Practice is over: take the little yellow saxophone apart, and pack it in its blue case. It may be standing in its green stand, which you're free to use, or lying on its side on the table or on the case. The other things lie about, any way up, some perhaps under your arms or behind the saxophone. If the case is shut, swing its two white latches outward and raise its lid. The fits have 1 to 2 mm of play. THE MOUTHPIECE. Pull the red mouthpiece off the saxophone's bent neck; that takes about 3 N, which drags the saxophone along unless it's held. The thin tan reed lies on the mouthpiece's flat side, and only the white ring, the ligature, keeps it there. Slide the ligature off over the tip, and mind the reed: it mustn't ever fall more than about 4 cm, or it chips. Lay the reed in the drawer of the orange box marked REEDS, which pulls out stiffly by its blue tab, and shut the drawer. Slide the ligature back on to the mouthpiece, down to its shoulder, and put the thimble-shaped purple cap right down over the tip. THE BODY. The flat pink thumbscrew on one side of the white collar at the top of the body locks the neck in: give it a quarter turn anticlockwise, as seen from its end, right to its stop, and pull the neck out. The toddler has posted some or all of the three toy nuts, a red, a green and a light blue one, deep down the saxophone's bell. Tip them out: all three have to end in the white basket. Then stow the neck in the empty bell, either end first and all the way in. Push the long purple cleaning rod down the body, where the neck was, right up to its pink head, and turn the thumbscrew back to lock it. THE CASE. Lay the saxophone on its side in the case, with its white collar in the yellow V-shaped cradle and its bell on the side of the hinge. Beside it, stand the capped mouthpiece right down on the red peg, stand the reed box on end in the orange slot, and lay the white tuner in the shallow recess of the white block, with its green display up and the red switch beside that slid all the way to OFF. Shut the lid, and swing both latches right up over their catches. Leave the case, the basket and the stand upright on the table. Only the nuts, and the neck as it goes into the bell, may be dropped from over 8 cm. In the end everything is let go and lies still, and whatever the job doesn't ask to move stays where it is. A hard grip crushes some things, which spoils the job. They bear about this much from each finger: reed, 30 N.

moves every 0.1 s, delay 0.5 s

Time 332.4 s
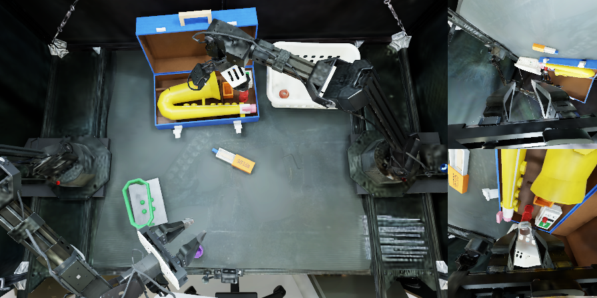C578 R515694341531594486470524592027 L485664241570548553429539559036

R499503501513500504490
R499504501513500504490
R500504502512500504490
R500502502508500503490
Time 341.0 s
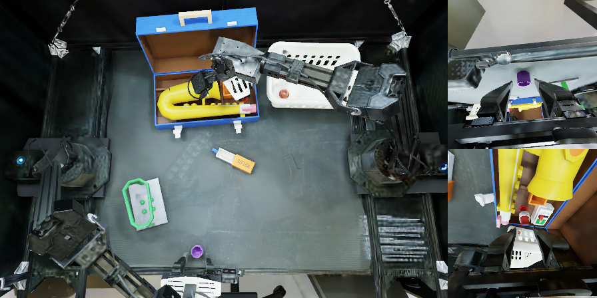C578 R514692340522597508468500595038 L478710220499586550400497505049

L500497502
L500495501
L500494501
L500494501
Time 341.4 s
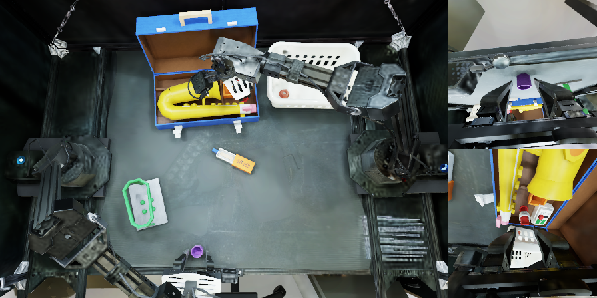C578 R514692340522597508468500595038 L478713222500586550400496506049

L500493501
L500495501
L500498501
hold
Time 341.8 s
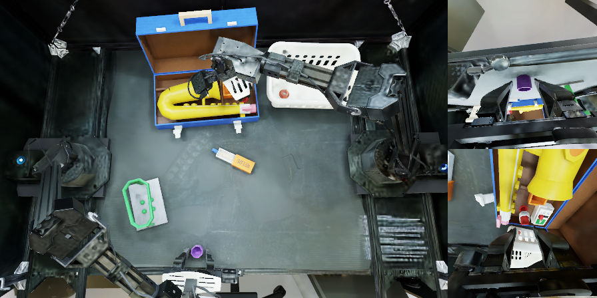C578 R514692340522597508468500595038 L478714222500586550400496506049

hold
hold
L500500500500500500460
L500500500500500500460
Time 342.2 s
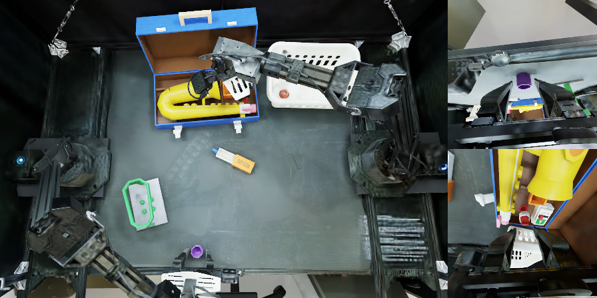C578 R514692340522597508468500595038 L478713222500587550400497506049

L500500500500500500464
L500500500500500500470
L501500500500500500470
L500500500500500500470
hold
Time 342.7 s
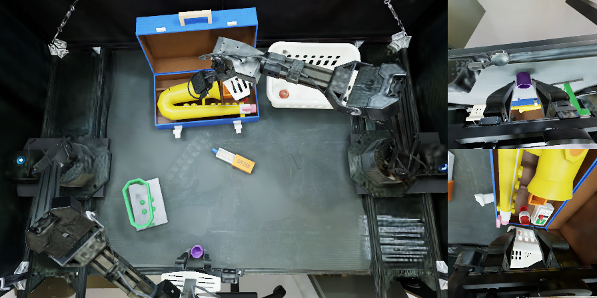C578 R514692340522597508468500595038 L478712222500587550400497506034

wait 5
R499492492504499501511 L500491500
R498483485509498503511 L500482500
R497473474514497505507 L499464501
R495468467517495506500 L499449501
R495464466519495506500 L496438504
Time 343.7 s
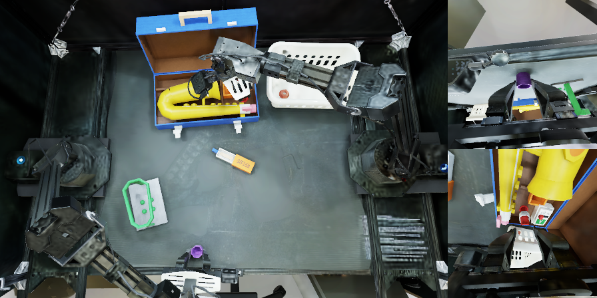C578 R514692340522597508468500595038 L478712222500587550400497506031

R496465466520495506500 L494434506498500499490
R497466468520495506500 L492433508491499498490
R497467470520495506500 L491433508484498496490
R497466471520495506500 L491433509481498495490
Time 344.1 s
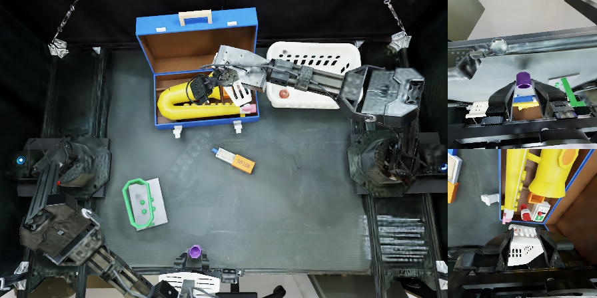C578 R512684335517597520466487593049 L478705223500586550400497505031

R497467471520496506500 L490436510480498496490
R497467472521496506500 L488439510481498497490
R497468473521496505500 L488440510481498497490
R496469473521496506500 L488439510481498497490
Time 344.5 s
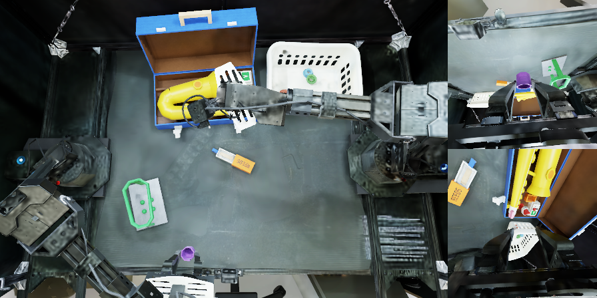C578 R510670323506590543463462585049 L475683225501589545400499504031

R496469474521496506500 L490438509481498496490
R496474478519496505500 L493445509483499497490
R497478482517497504500 L495454509485499497490
R497481485515498504500 L497461509486499498490
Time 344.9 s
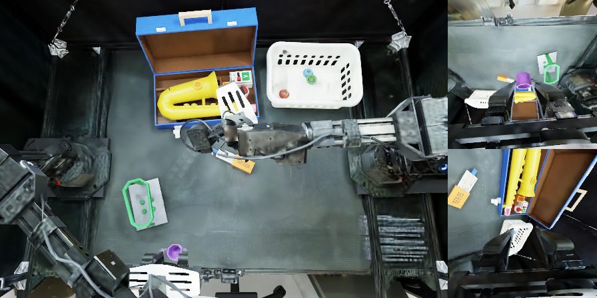C578 R508657312494578562464440571049 L472660229507597523400507500031

R498489491511499503500 L498474504490500498490
R497488491511499503500 L500475507490500498490
R496486490512498503500 L500473509489500498490
R496484486514498504500 L501467514487500498490
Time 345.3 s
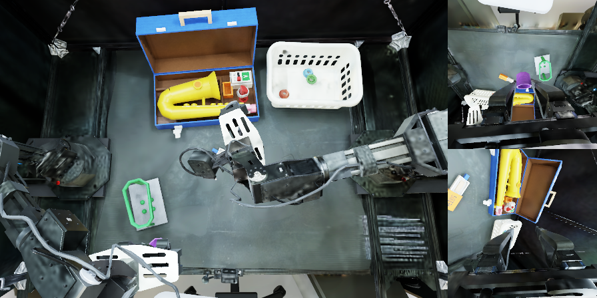C578 R507645303484561577466423554049 L468639234511599502401512494031

R496490489510498503500 L502476510490500498490
R495491489511498503500 L503479512490500498490
R494489489513498504500 L504478516488500498490
R493487486515498504500 L505474522485499498490
